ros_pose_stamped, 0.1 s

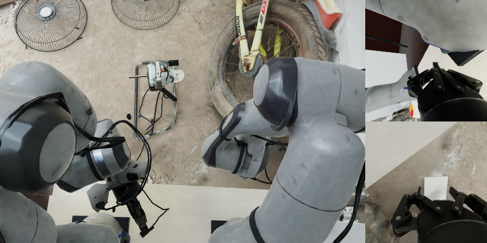R 291 -211 22, -11 7 -99, 56 83 0, 88. L 29 75 214, -81 -37 -45, 30 40 -86, 3. Camera 101 -35 1141, 27 1 -96, 4 -100 0
right_pose: {position: {x: 0.2909, y: -0.2111, z: 0.0218}, orientation: {x: -0.290, y: -0.955, z: -0.018, w: 0.065}}
right_gripper: {position: 0.0880}
left_pose: {position: {x: 0.0292, y: 0.0753, z: 0.2142}, orientation: {x: -0.372, y: -0.767, z: 0.401, w: 0.335}}
left_gripper: {position: 0.0026}

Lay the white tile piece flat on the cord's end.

right_pose: {position: {x: 0.2969, y: -0.2110, z: 0.0068}, orientation: {x: -0.293, y: -0.954, z: -0.025, w: 0.061}}
right_gripper: {position: 0.0881}
left_pose: {position: {x: 0.0296, y: 0.0751, z: 0.2141}, orientation: {x: -0.372, y: -0.768, z: 0.400, w: 0.335}}
left_gripper: {position: 0.0005}
